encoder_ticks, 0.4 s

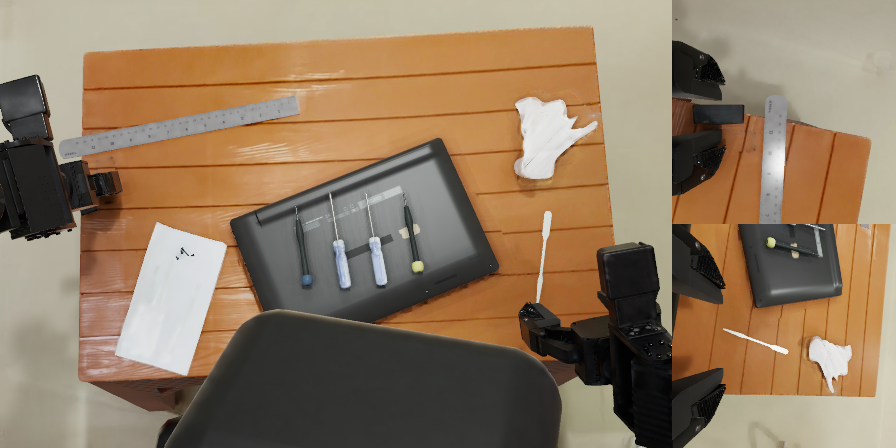R joints 44 -52 1 -137 -64 38 -37, 237 -262 101, 49 7 -87, 14 -99 0, 70. L joints -23 47 -39 -81 95 45 44, 421 334 14, 25 5 -97, 21 -98 0, 33. Camera 109 18 1106, 23 -1 -97, -5 -100 0
2548,1458,2063,487,1323,2483,1626,70,1783,2579,1602,1131,3129,2555,2546,33

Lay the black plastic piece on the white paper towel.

2548,1458,2063,487,1323,2483,1626,70,1783,2578,1601,1131,3125,2552,2546,0
